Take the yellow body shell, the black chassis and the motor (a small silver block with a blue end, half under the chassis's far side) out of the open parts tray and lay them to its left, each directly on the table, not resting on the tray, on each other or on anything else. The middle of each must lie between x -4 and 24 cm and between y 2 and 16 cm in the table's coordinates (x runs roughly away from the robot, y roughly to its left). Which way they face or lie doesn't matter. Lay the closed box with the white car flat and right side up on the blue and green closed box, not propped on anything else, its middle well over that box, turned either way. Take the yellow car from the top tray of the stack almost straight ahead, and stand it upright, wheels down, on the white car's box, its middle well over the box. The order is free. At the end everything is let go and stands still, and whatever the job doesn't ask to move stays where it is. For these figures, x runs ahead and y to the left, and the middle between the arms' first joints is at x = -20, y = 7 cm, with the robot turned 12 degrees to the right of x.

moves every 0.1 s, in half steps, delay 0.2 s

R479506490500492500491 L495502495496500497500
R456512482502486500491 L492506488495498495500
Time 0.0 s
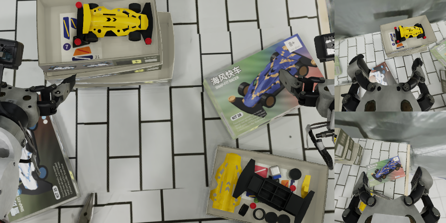C576 R564685317483558579598502520121e585679195 L446683313511559580599501486120e408664193

R440518473502480502479 L486508485493496495500
R435522468500478502483 L487510483493496495500
R433522468500476502490 L485508483493498495500
R455516478500484502500 L490506488495498495500
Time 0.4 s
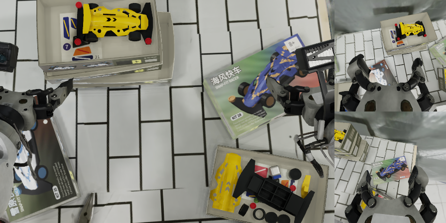C576 R555687314474557578595502530102e585679192 L445684311512562577599497487120e408664192

R457516478500486500483 L486504487495498495500
R442518473502480500483 L485508481491498492500
R431522467502476502489 L481510478489496492500
R455518478500484502500 L486508485493496495500
